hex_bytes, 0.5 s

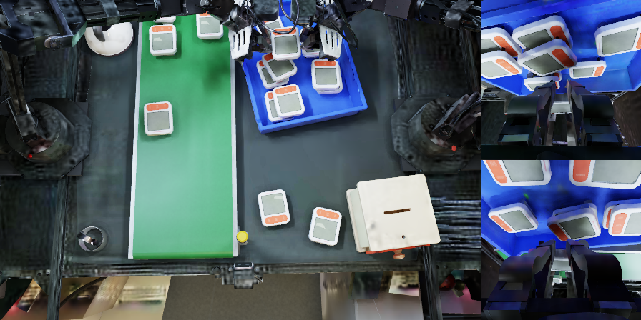R 150 866 499, -52 85 3, 0 3 -100, 11. L 69 880 500, 69 73 -3, 2 1 100, 10. Camera 989, 0 97 24, 100 0 0

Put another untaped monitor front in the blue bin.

B385F58AB80A8E2826D387D79E7B3084375C826D65
